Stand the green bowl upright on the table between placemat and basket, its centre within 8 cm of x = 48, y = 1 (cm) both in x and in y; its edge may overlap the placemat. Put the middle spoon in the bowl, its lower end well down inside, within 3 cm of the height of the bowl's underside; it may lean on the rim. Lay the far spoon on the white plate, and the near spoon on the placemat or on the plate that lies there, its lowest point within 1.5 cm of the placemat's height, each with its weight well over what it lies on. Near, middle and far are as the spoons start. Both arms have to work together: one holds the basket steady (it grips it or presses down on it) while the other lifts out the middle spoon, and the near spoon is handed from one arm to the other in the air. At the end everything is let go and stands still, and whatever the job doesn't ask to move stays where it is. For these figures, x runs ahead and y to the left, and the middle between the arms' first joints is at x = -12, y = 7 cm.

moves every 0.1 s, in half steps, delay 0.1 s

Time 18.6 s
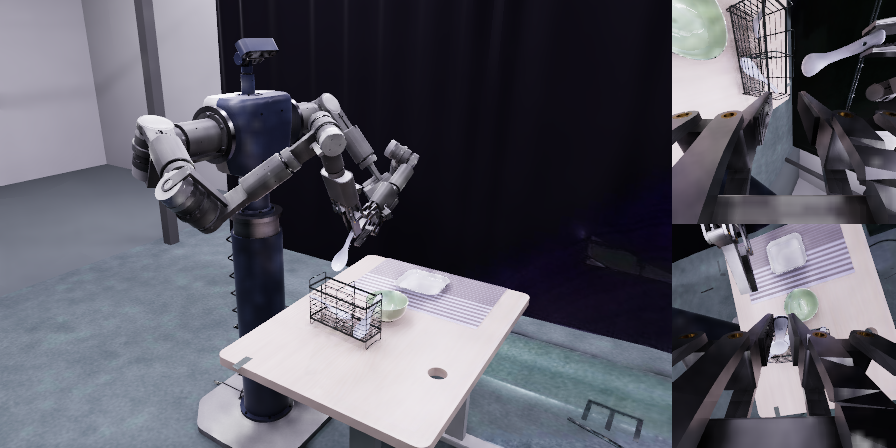C520 R511621570524588541566515427017e426590518 L515637599445553435465415460030e555627727

L560436553506502492500
L537462528502500494500
L514486505e514482509
Le508490504
hold
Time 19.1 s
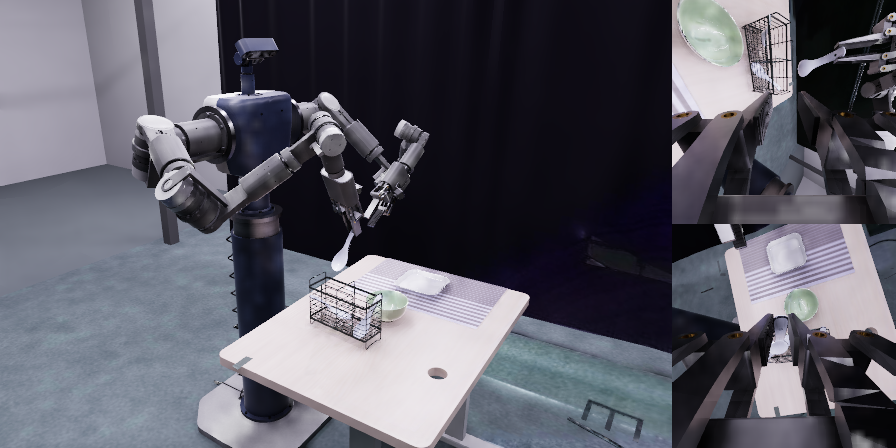C520 R511621570524588541566515427017e427590518 L524627607447557438462418457030e563617731

hold
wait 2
R510506508e510498506
R539528534500498504490e533494522
R569556565500498508490e562488545
R588580588496498510490e581482564
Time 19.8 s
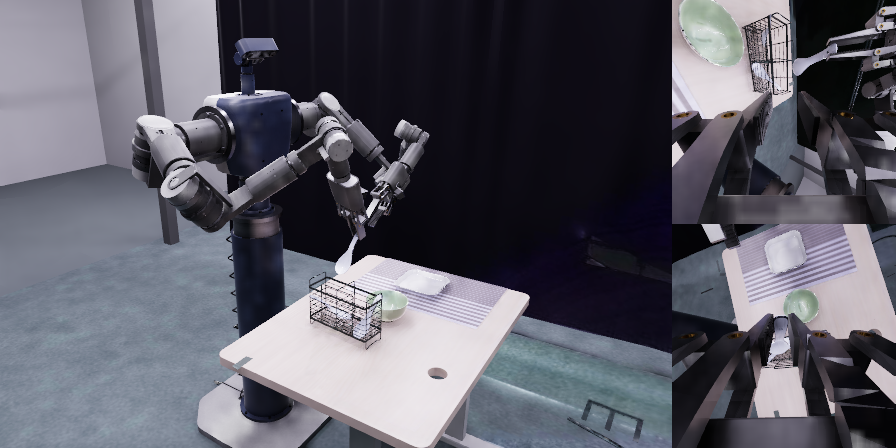C520 R516626573522589541566517426017e431589521 L524627607447557438462418457030e564617731

R596602594487498511490e592472580
R590612582480498509490e592466590
R585610562472498505490e584464596
R574592535470498501490e570464591
R557566519474498499490e553470574
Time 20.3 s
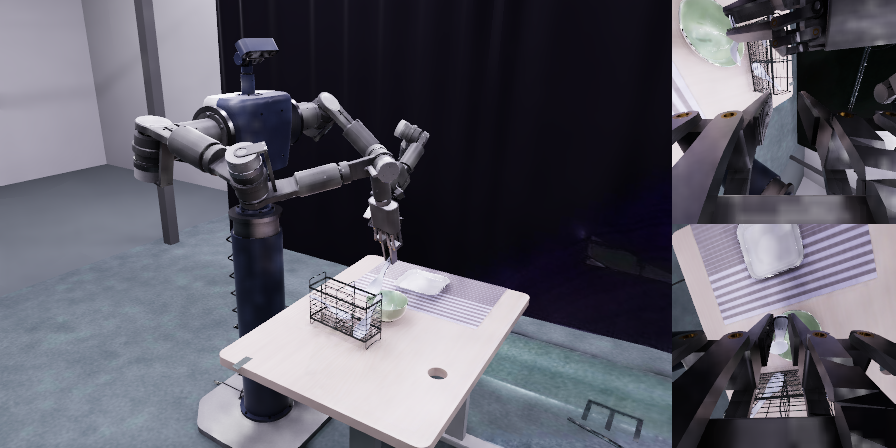C520 R540653591517595525564509424017e451583540 L524627607447557438462418457030e564617732

R534536506482498499490e530480547
R514510507492498500490e513492521
R504500502
hold
hold
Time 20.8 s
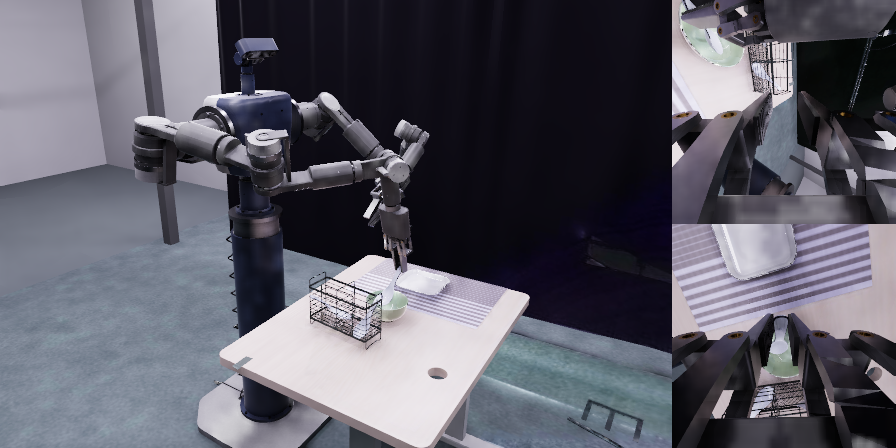C520 R547659594517597515566500425017e457579550 L524627607447557438462418457030e564617732

hold
R500512500
R500524500
R498530500
R498530502
R498522502
R498514500
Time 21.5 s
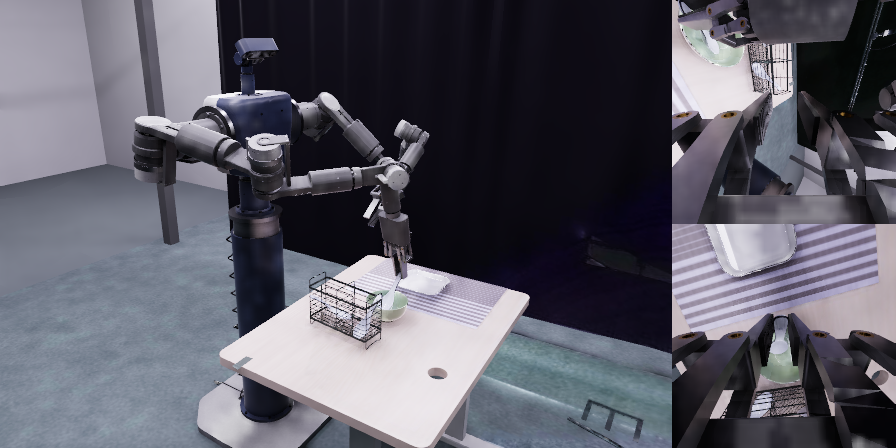C520 R547665593517597515565500424017e457582550 L524627607447557438462418457030e564617732

R500510500
R500506500502500498519
R500502500502500500519
R498502498500500500517
R500500502500500500505
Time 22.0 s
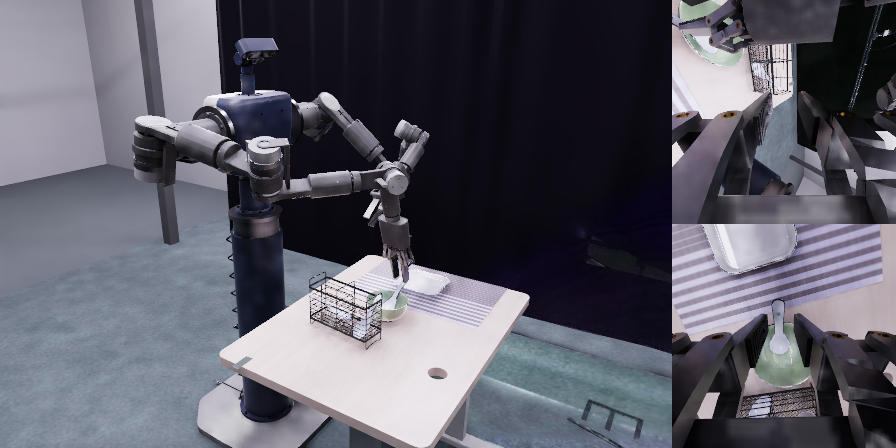C520 R547667593518597515565500424032e457583550 L524627607447557438462418457030e564617732

hold
hold
hold
R500470498
R500440500
R485432481498516498519
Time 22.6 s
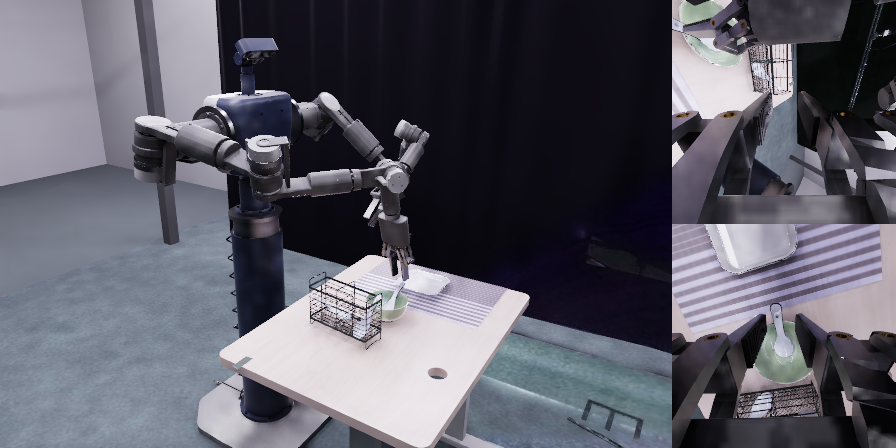C520 R546663593517597516565501424033e456582549 L524627607447557438462418457030e564617732

R466436464498532498519
R456440452500536500513
R456440452500536500500
R456440452498536498500
R456440454498536498500
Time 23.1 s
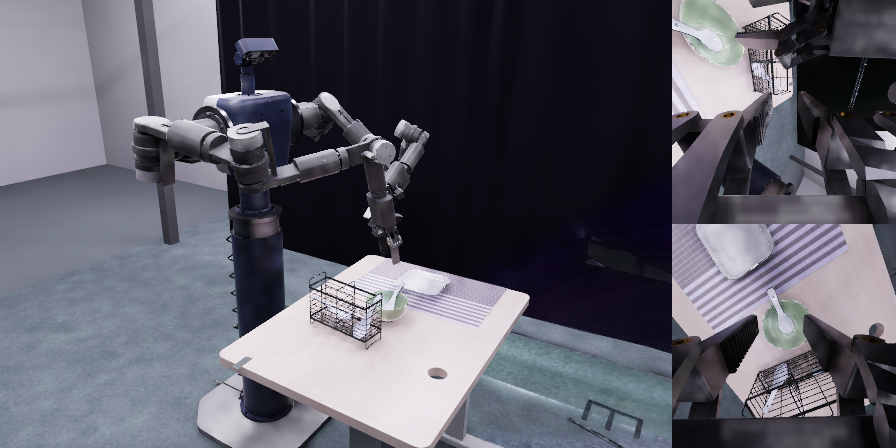C520 R537647585521597510539501408051e450574537 L524627607447557438462418457030e564617732

R475464471500520500500
R497488488
hold
hold
hold
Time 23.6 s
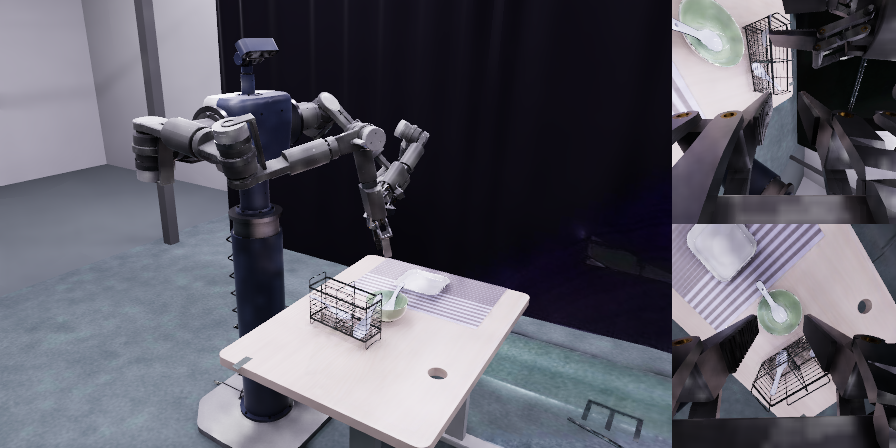C520 R532641579522597507527500404051e446570532 L524627607447557438462418457030e564617732

R484512495500506506500e502506502
R441538481499518524500e504518506
R391560467496532546500e507534512
R363560466493538558500e511544517
R355548473493538560500e509546518
R373530480492532550500e505540512
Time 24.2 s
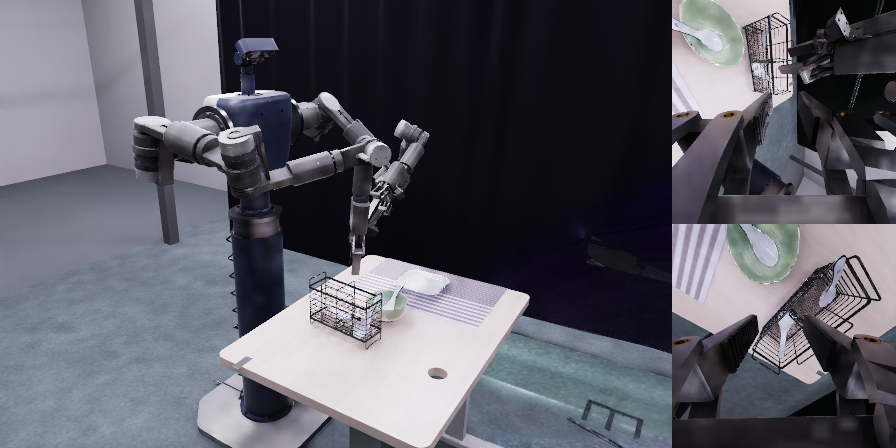C520 R507652572487599501501501400051e447576534 L524627607447557438462418457030e564617732

R418514490495518532500e502528508
R470506499497506512500e502512504
R496502502
hold
hold
